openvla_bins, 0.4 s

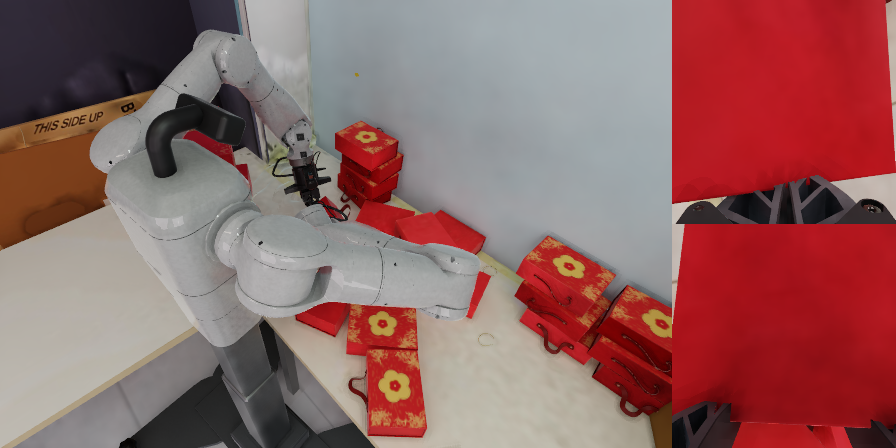R -8 83 1088, 13 25 96, 88 -47 1, 52. L -73 -43 1215, 18 87 46, -93 30 -22, 2. Camera 980, 0 -71 -70

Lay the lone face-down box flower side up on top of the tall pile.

183 134 119 155 137 67 148 159 141 110 147 130 75 5
